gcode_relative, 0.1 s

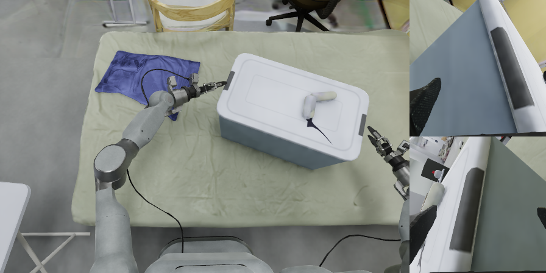R 527 -679 337, 91 33 -27, -5 -53 -85, 100. L 761 -74 327, 41 -87 -28, -32 -42 85, 100. Camera 163 9 1297, 34 0 -94, -1 -100 0

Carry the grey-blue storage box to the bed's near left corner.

T2 G91 G1 X0.4 Y0.3 Z1.0 A-0.2 B-0.1 C0.2 S100.4
